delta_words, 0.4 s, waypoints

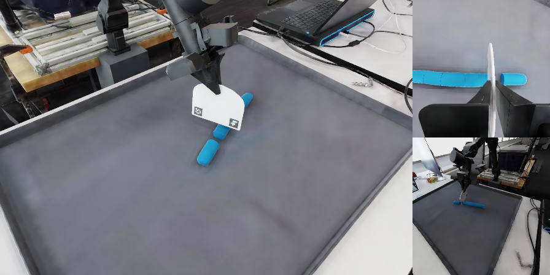R 27 345 482, 42 83 -36, -45 -16 -88, 1. Camera 466, 1 71 70, 100 -1 0

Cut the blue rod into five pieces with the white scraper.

R right 15 up 2 away 30 tipaway 8 tipright 4 close 1
